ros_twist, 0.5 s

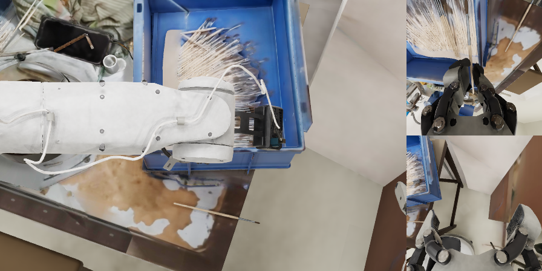R 455 -249 290, 79 11 -60, 14 -99 1, 120. L 457 115 176, 23 6 -97, -93 -28 -24, 3. Camera 179 22 1008, 32 11 -94, 33 -95 0

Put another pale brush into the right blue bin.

right_twist: {linear: {x: 0.000, y: 0.000, z: 0.000}, angular: {x: 0.00, y: 0.00, z: 0.00}}
right_gripper: {position: 0.120}
left_twist: {linear: {x: 0.106, y: 0.014, z: -0.091}, angular: {x: -0.01, y: 0.01, z: 0.15}}
left_gripper: {position: 0.000}
